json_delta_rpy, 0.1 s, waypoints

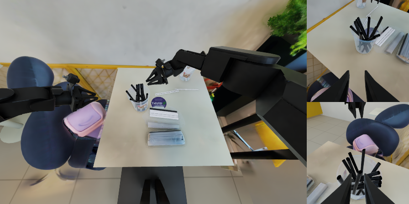R 577 40 248, -36 87 -35, 91 41 7, 20. L 467 292 264, 47 -62 -63, -79 -61 0, 26. Base. Camera 219 25 654, 50 -2 -87, 0 -100 3

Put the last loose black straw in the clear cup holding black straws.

{"right": {"position": {"x": -5.0, "y": -15.0, "z": -5.0}, "rotation": {"roll": -2.3, "pitch": -4.3, "yaw": 6.0}, "grip": 0.26}, "left": {"position": {"x": -0.7, "y": -0.5, "z": -0.7}, "rotation": {"roll": 0.7, "pitch": 0.4, "yaw": 0.0}}}
